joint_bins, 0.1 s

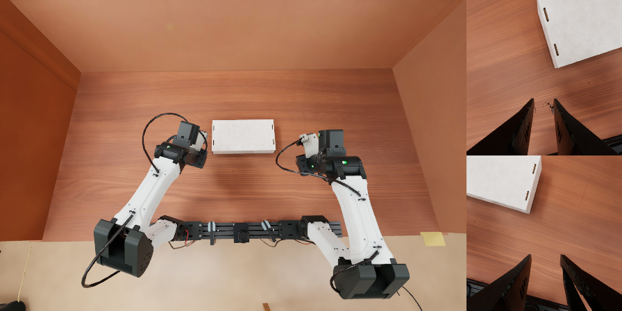R joints 1 65 53 -58 -6 -15, 241 -232 149, 34 10 -94, 27 -96 0, 43. L joints -18 79 56 -49 1 2, 275 161 115, 28 -10 -95, -33 -94 1, 28. Camera 39 25 878, 30 0 -95, -1 -100 0

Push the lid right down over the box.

128 128 128 128 128 128 118 137 120 125 122 130 134 94
